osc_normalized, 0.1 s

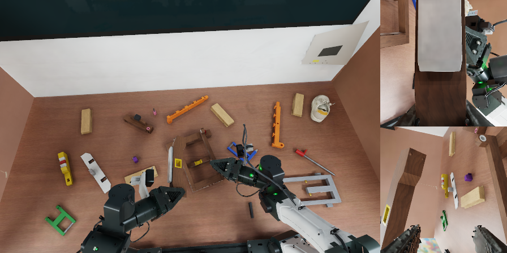R 275 -55 180, 46 86 -22, 7 -28 -96, 43. L 176 75 241, 41 -80 -43, 11 -43 90, 29. Camera 57 43 865, 48 -3 -88, -7 -100 -1

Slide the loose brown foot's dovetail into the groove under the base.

[-0.001, -0.013, -0.027, -0.059, -0.136, 0.115, 0.06, -0.007, 0.081, -0.046, 0.195, -0.112, -0.067, 1.00]
